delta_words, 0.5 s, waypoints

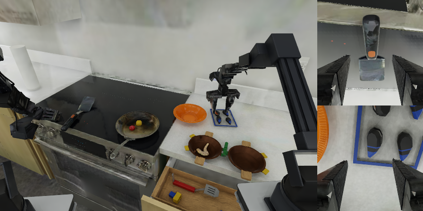R 300 522 756, 4 100 5, 100 -4 8, 56. L -457 509 672, 11 81 57, -98 -1 21, 53. Camera 596, 0 54 84, 100 0 0

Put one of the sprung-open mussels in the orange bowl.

R right 6 up 10 away 20 tipaway 2 ccw 2 tipleft 2 close 1 L right 0 tipaway 0 open 1
